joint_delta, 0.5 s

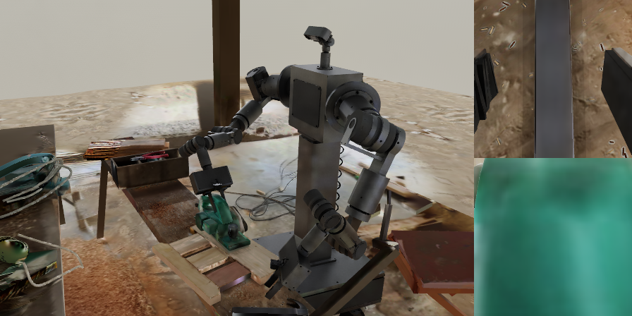R joints 155 -104 -98 -26 32 81 -69, 477 147 156, -12 62 -77, 98 19 0, 42. L joints 68 73 -120 -110 -18 108 30, 477 641 111, 53 -21 -82, -37 -93 0, 47. Camera 939 1617 935, -32 -88 -34, -94 34 0

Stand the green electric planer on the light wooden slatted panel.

R499500500506501494495458 L500500500500500500500499
